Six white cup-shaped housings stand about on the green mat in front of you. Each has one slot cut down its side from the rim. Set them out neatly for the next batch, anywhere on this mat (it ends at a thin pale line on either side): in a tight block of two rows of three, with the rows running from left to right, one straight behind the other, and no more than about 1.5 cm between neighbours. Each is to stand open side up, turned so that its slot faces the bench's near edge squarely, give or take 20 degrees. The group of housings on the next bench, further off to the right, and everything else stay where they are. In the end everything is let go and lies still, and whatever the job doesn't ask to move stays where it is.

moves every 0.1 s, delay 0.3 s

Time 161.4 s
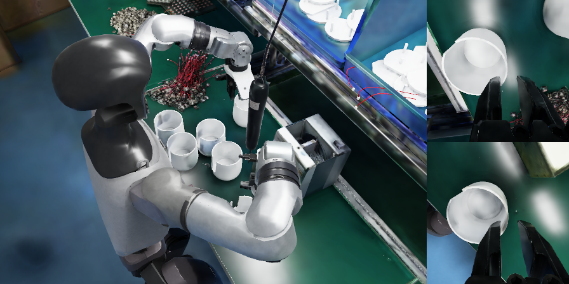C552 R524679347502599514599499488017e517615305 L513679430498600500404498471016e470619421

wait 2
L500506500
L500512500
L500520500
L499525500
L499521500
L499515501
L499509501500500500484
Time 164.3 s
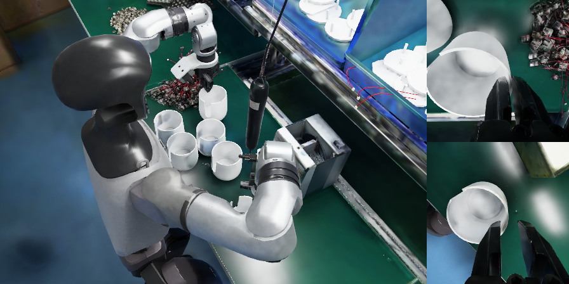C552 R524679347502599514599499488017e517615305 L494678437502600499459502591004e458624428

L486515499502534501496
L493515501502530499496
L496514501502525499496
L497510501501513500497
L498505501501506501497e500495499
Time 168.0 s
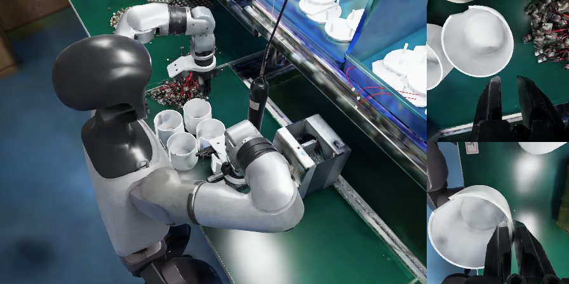C552 R503676357491599511582501557005e520613319 L493677433500600502471498596016e458616425

R472505545503462499496 L500500497499494500533
R481513549504468498496 L499501499499498500520
R489519548503473498496 L501500500500499500507
R500520537503482498496
R507518527502490498496
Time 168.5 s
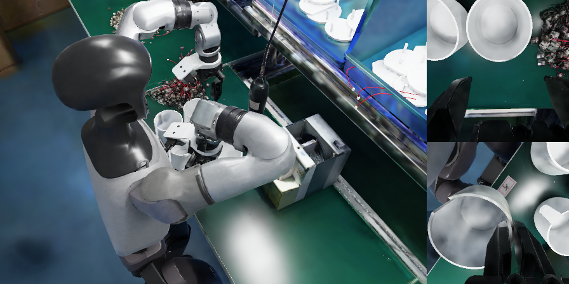C552 R487677372485599502531502595005e520614340 L495674431499600501454499589080e461612423

R508511514501496499496
R505504507
R503500503
R502499502
R502499502
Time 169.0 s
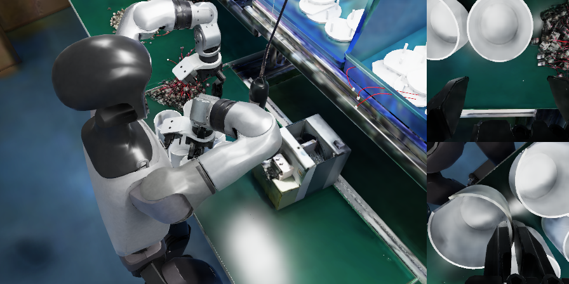C552 R486684382485599501514501599005e517618350 L495674431499600501453499589081e461612423

R502500501
hold
hold
hold
hold
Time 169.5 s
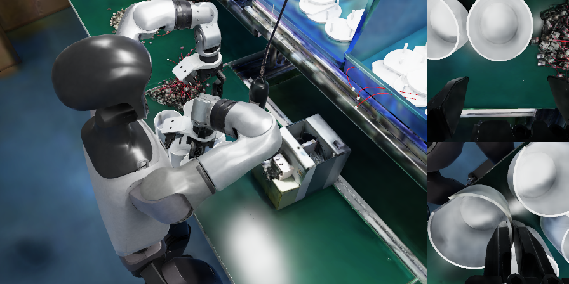C552 R487684382485599502514500599005e517619350 L495674431499600501453499588081e461612423

R501503505
R502506509
R502510508
R501511505
R500509502
R499506501
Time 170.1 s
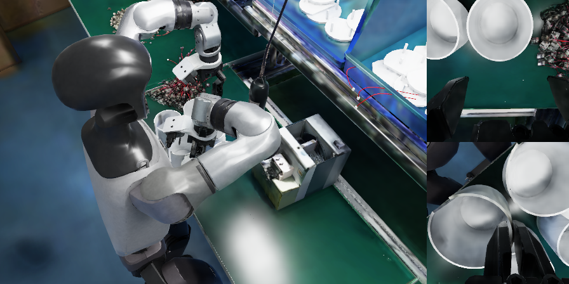C552 R487685385485599502514500599005e517620351 L495674431499600501453499588081e461612423

R499504501501500499514
R499502500500500500513
R499501500500500500509
hold
hold
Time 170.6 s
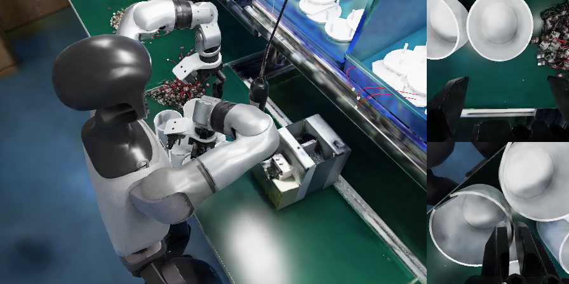C552 R488688385486599502514500599016e516621352 L495674431499600501453499588081e461612423

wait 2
R499499499
R500493499
R499487500
R498481501500502502500
R495479500500504504500
R493470501501508507500
R491462502502510509500
